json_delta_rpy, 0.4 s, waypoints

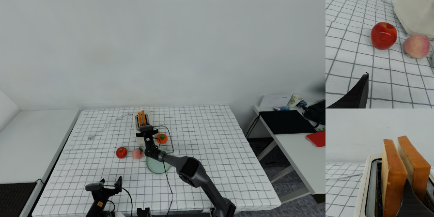R 489 97 184, 97 21 -13, 21 -98 -5, 29. L 166 275 126, 90 -11 -41, 0 -97 26, 100. Camera -98 -25 942, 70 0 -72, -3 -100 -3

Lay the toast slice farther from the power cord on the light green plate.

{"right": {"position": {"x": 2.2, "y": 2.0, "z": -0.9}, "rotation": {"roll": -0.1, "pitch": 0.0, "yaw": -0.1}}, "left": {"position": {"x": 0.0, "y": 0.0, "z": 0.1}}}
